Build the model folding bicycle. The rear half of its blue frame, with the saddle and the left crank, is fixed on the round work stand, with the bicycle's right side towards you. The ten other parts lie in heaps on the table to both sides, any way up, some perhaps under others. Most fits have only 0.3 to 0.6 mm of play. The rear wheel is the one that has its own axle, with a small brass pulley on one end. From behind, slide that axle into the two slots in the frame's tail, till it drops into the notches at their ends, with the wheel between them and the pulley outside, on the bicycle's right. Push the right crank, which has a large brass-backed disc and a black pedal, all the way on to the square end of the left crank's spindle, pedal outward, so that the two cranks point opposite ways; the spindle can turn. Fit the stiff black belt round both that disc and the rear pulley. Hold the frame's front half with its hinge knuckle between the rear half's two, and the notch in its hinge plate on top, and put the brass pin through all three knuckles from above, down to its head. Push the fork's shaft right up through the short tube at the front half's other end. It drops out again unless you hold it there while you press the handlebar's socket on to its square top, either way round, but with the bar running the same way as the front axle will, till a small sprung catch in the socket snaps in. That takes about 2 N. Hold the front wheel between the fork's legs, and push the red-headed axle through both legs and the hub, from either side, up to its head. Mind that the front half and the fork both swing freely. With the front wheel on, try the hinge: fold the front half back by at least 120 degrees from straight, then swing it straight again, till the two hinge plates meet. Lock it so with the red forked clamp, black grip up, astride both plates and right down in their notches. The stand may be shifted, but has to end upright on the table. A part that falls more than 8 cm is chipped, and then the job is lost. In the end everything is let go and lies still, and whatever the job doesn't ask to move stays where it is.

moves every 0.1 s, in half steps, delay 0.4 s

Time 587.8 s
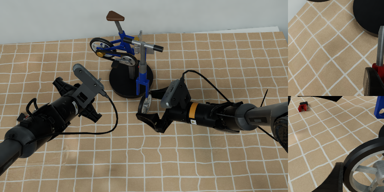C561 R503676345414537535543516589079 L467671353521566572567544440012

R500472502 L544490501539554533490
R500482500 L542498499535550528490
R500492498 L541500497530542523490
R500494496 L539502496526538519490
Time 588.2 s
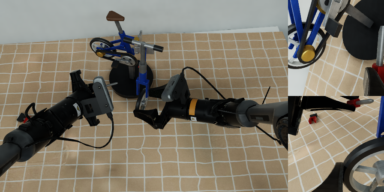C561 R501671345411534531540524589079 L475666354538554575525572435012

R500496496 L537504494519526514490
R500496496 L535504492511518507490
R500498496 L527504495506510503490
R500498496 L523504495
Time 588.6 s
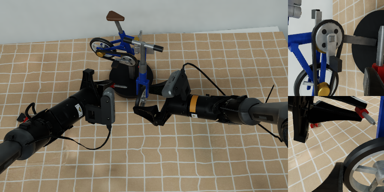C561 R501668345411533531539524589079 L481664354550546573497586448012

R500498496 L516506498
R498496498 L512508499
R498496498 L510508499
L510510499
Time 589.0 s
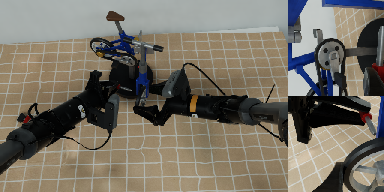C561 R501668345411534530539524589079 L485663353555543572487589456012

L510510499
L508508499
L506504501
hold
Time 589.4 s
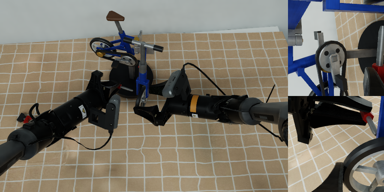C561 R501668345411533530539525589079 L485663353555543572487589456012

hold
hold
hold
hold
